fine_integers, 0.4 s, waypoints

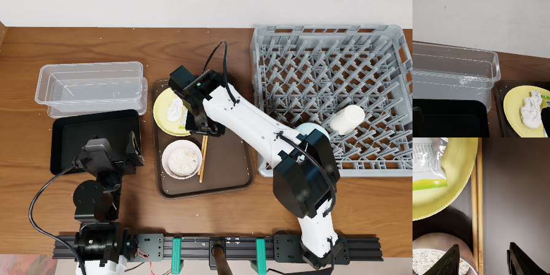R 318 35 94, 4 -2 -100, -12 -99 1, 37. L 264 264 183, 99 6 -15, 8 -99 11, 90. Camera 63 34 786, 32 0 -95, 1 -100 0
31827,3458,9450,31212,-1851,569,3689,26387,26358,18333,23462,2068,20224,9037

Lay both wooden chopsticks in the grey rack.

31164,2721,1412,30911,-1833,43,3616,26396,26358,18329,23478,2064,20211,9100
